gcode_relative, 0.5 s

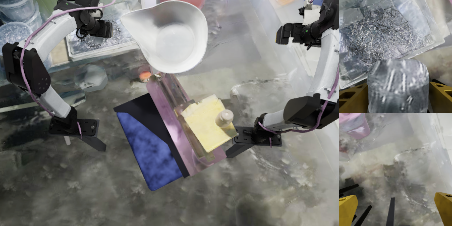R 279 -449 304, 45 -1 -89, -2 -100 0, 94. L 378 297 177, 45 0 -89, -7 -100 -3, 68. Camera -262 -20 969, 34 1 -94, 5 -100 1

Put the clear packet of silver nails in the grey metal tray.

T2 G91 G1 X53.9 Y-0.5 Z-22.5 A-0.8 B-0.7 C2.9 S26.8
